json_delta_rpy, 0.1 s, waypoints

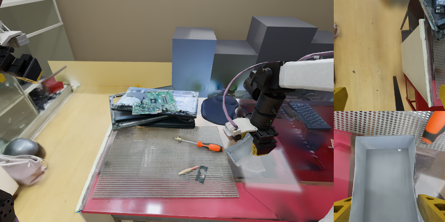R 304 -275 97, -1 4 -100, 95 32 1, 59. L 272 386 306, 43 0 -90, 1 -100 1, 94. Camera -110 -54 525, 79 9 -61, 11 -99 0

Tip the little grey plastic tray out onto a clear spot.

{"right": {"position": {"x": -14.1, "y": -33.0, "z": -17.3}, "rotation": {"roll": 30.6, "pitch": 7.0, "yaw": -17.1}, "grip": 0.60}}
